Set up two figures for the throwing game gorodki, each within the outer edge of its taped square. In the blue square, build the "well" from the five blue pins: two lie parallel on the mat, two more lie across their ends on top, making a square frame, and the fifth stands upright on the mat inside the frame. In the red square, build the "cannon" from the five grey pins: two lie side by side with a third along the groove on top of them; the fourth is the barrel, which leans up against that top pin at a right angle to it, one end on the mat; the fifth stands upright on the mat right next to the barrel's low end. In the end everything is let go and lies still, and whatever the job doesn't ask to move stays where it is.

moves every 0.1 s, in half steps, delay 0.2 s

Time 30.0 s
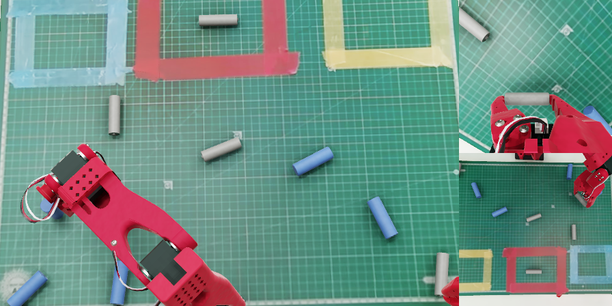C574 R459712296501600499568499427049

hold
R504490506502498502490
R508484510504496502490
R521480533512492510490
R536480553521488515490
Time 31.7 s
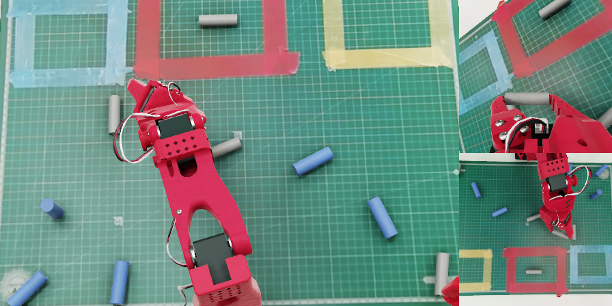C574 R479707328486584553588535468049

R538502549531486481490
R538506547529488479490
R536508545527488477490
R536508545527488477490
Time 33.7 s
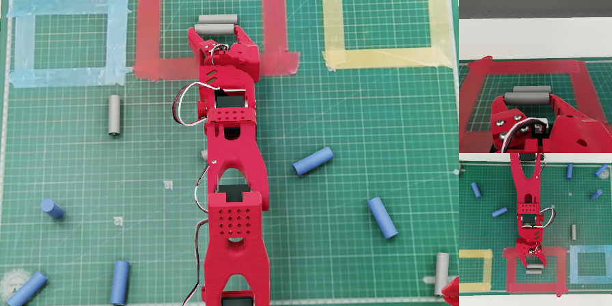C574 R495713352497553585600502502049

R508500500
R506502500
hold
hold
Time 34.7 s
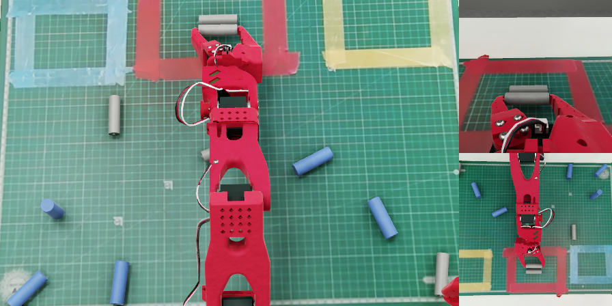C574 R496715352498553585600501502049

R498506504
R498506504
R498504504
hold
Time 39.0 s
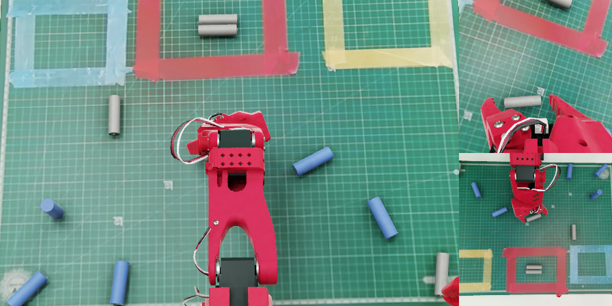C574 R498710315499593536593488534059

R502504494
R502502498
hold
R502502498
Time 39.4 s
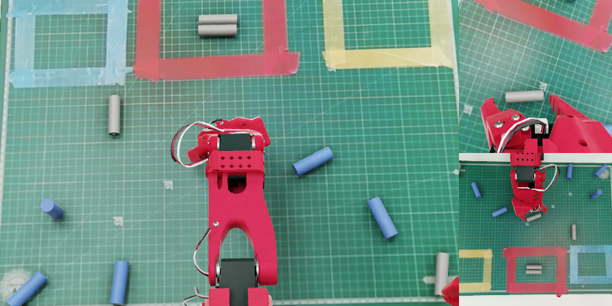C574 R498711314499594534593488535059

hold
R500506498490500500500
R500508496480502499500
R500508500472500499500
R500508502470500499500
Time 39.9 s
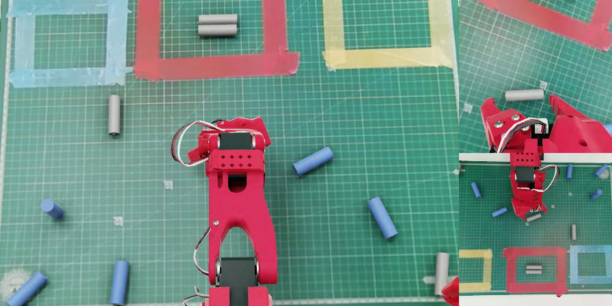C574 R498712313500596528593490536059

R502508502470500499500
R502508502468500499500
R502512502478500499500
R500514502490500500500
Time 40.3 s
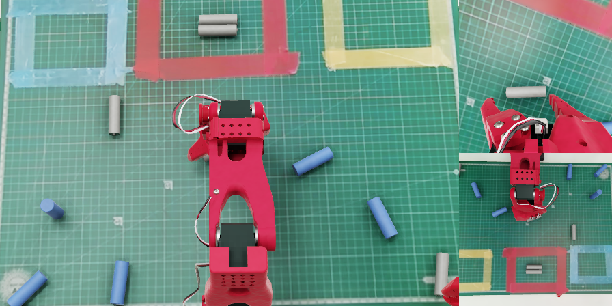C574 R498714313500600504593498537059

R500518500
R500520500
R500514500
R500510498
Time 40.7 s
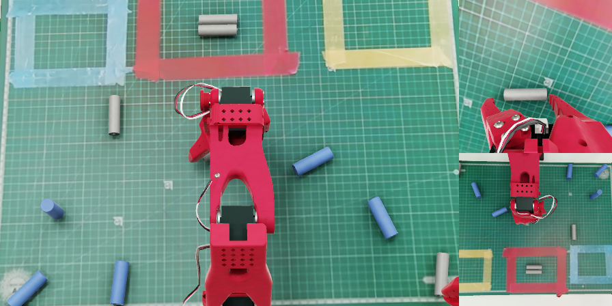C574 R498717313500600501593499537059

R496504498498498500500
R490498500500496500500
R492498498500496500482
R496498500500498500482
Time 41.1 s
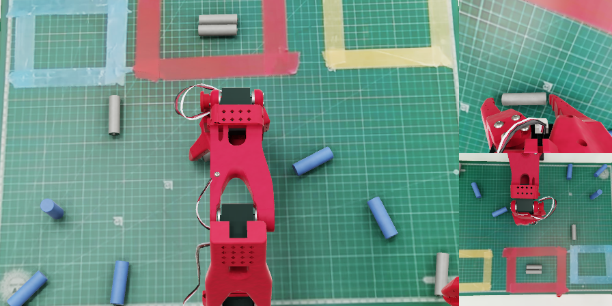C574 R498718313500600501593500537059

R496500498498498500487
R496502498500498500494
R496500500500498500494
R498502498498498500494
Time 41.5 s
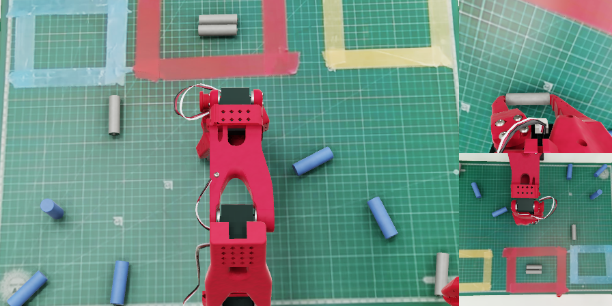C574 R498718313500600501593499537048

R496492502502502500504
R496480508504504500500
R497472524516508501500
R496464544530510501500
R496466552536512503500
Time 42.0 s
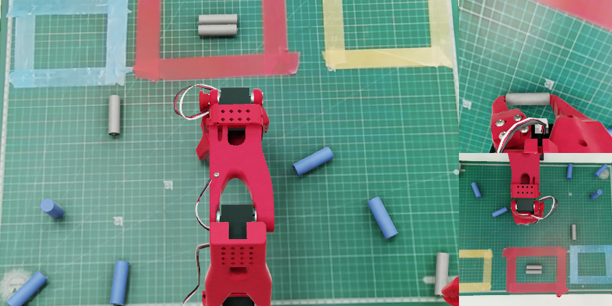C574 R498716314500600502593499537048

R494472554536512503500
R494482552534514505500
R496490550532512505500
R496492548532512505500
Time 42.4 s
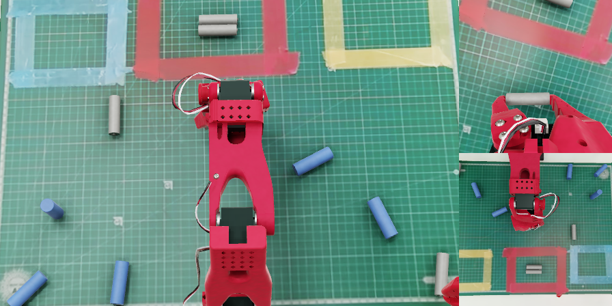C574 R498711324500596527596493527048

R494488550534512507500
R494490550534512507500
R494492550534512509500
R494492550534510509500
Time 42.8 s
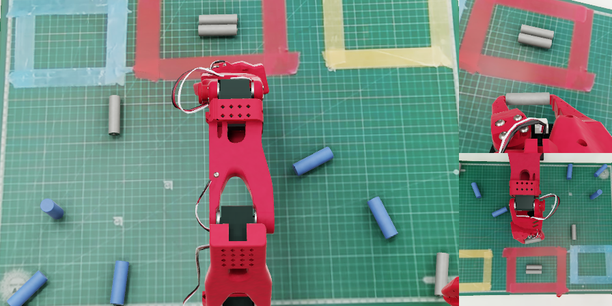C574 R497709334499587549598491518048

R494492550534510509500
R494494550534510511500
R494494548532508511500
R495496530522504507500
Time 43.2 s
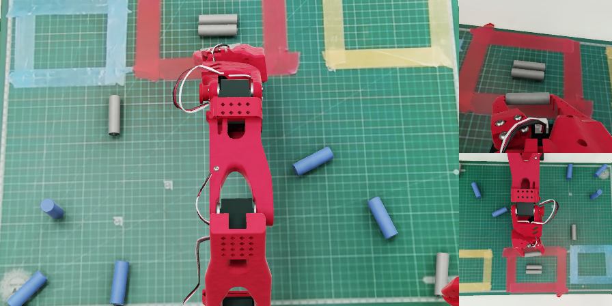C574 R497708345499573568599493509048

R495498524518504507500
R495502526518504509500
R495502524516504507500
R495496522516504507500
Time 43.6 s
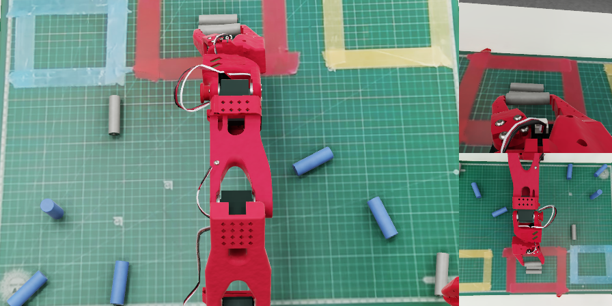C574 R497709350499563577600496505048

R495498516512502506500
R496502512510502504500
R496502512510502504500
R496504514510502504500
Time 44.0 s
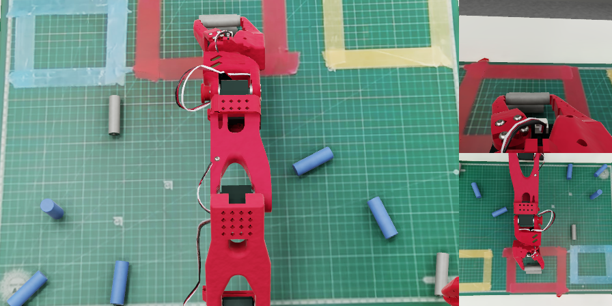C574 R497710353499557582600498503048

R496502514510502504500
R496498508506502504500
R496496504
R496494504
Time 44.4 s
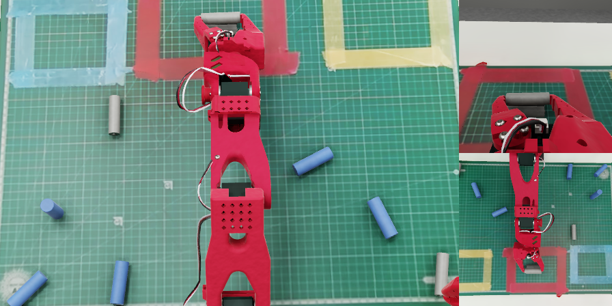C574 R497712355499554584600499502048

R496494504
R496496502
R496496502
R496496502
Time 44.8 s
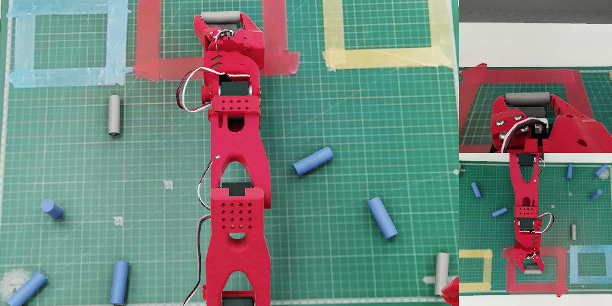C574 R497711355498553585600500502048

hold
hold
hold
hold
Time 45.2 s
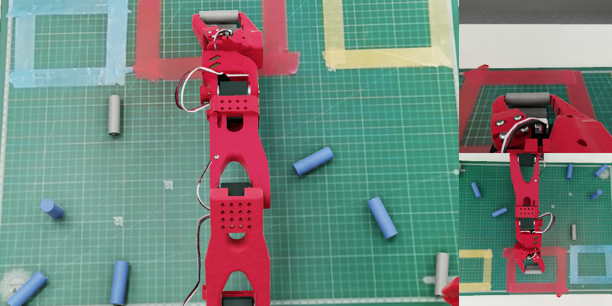C574 R496711355498553585600501502048

R500508496498500500500
R500518494
R502516496
R504512498498500498500
R504508498
R504508498
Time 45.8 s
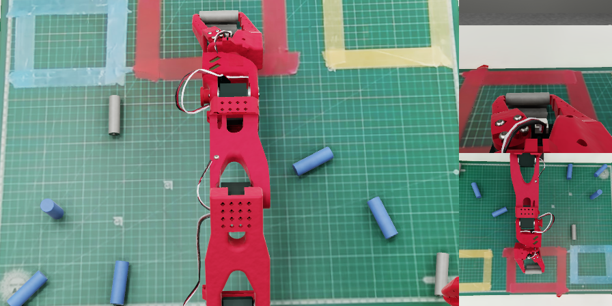C574 R496712355498552585600501502048

R502508498
R502508498
R504506496498500498514
R504504496
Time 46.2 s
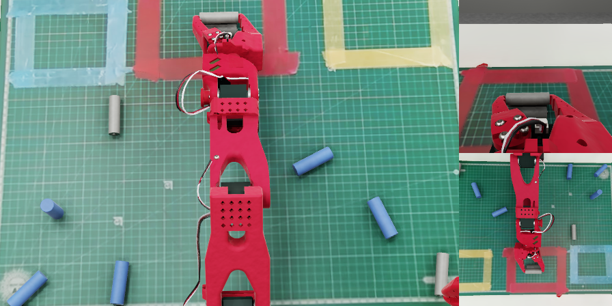C574 R496713355498552586600501502048

R502502498498500498509
R502506496
R502502498
R502504498
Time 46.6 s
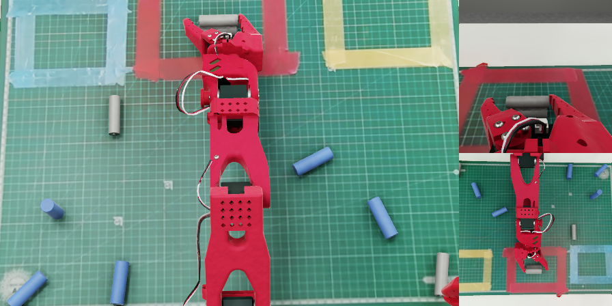C574 R496713355498552586600501502060

hold
R506498500498502500500
R510496498
R508478488
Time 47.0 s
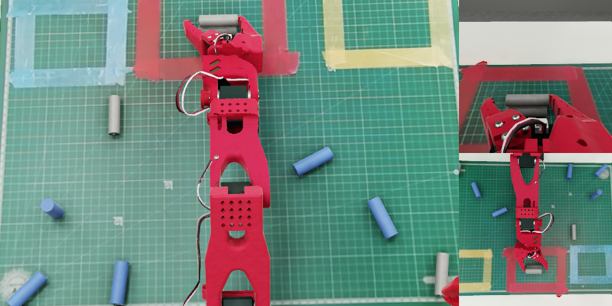C574 R496713355498553585600501502060

R505462480502502500500
R485462475496500506464
R465476471484496511464
R451482462478496513474
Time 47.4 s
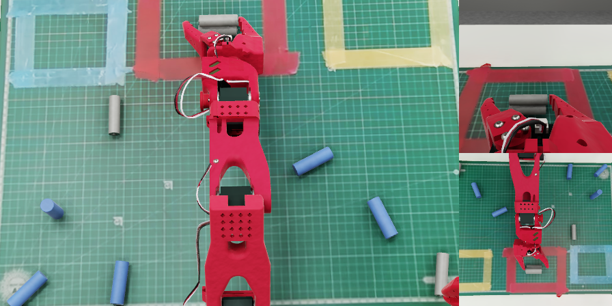C574 R497708352498554584600501502050

R440488456473494515492
R455496464480496511500
R455498464480496509500
R448502456474496511500
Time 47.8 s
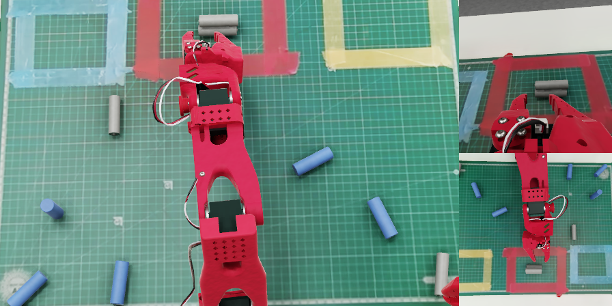C574 R487705344490565575599511504024

R453500466480494507500
R453502466480494505500
R443500460478496507500
R451496468484496507500
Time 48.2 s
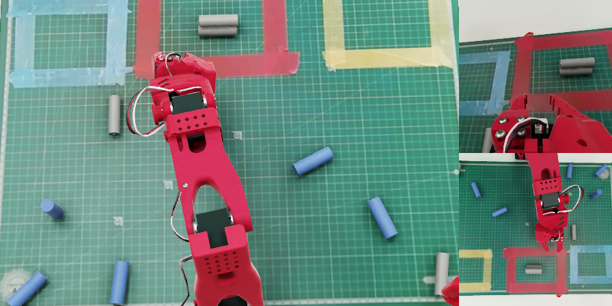C574 R478706336485577561599517504024

R459502475484496503500
R459510471480496501500
R459510471484496501500
R471512477486498500500
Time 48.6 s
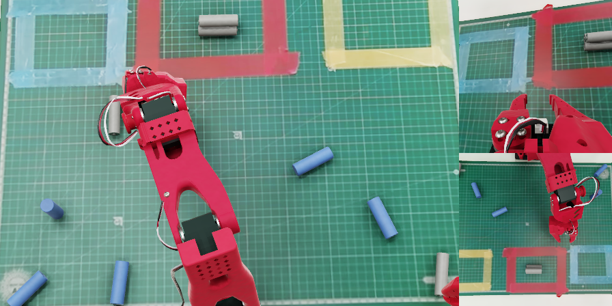C574 R468706330480584551598521505024

R478506487492498500500
R482506491494498502500
R484508489
R484508489496498500500
